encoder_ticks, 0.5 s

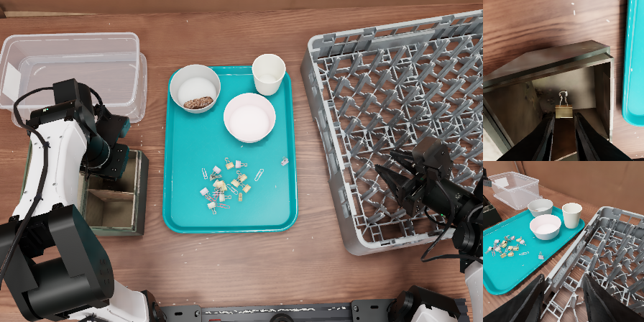R joints -21 53 30 -22 -55 -37, 272 -206 204, 69 60 -40, 65 -76 -1, 39. L joints 14 102 73 -62 -1 26, 306 330 99, -2 -1 -100, -21 -98 1, 22. Camera 61 61 906, 30 0 -95, -3 -100 -1
1807,2654,2391,1803,1424,1629,39,2202,3211,2878,1347,2042,2345,22

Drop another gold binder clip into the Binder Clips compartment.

1807,2654,2391,1803,1424,1629,40,2202,3210,2878,1347,2042,2345,24
